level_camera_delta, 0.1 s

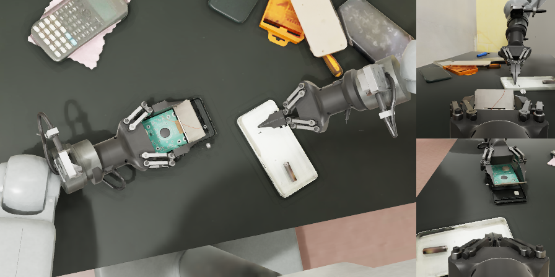R 237 846 155, -68 70 -22, -32 -2 95, 2. L 99 830 154, 88 18 43, 44 -1 -90, 73. Camera 858, 16 98 15, 99 -16 0

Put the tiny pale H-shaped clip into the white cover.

R497499502501500501498 L500500500500500500496
